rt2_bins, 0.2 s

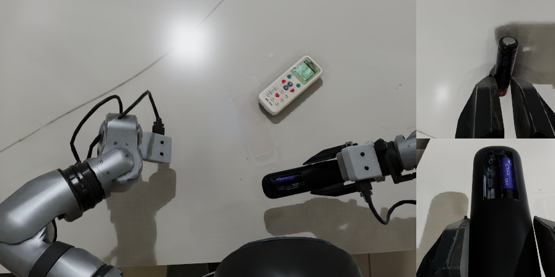R 184 -110 85, -13 83 -54, 99 17 2, 42. L 248 233 12, 1 26 -96, -100 6 1, 10. Camera 107 67 733, 22 -1 -97, -4 -100 0

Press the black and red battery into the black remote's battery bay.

0 128 128 128 128 128 128 255 128 128 129 128 128 127 255
